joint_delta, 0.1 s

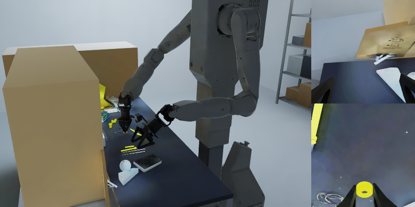R joints -34 -40 71 76 43 9 62, 512 -213 60, 1 0 -100, 65 76 0, 21. L joints -5 9 0 -98 0 39 1, 603 279 224, 80 5 -59, -4 -99 -14, 89. Torso joints -100. Base. Camera 985 1445 869, -36 -87 -34, -92 38 0

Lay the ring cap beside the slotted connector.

R500547494462521499504492 B500500500
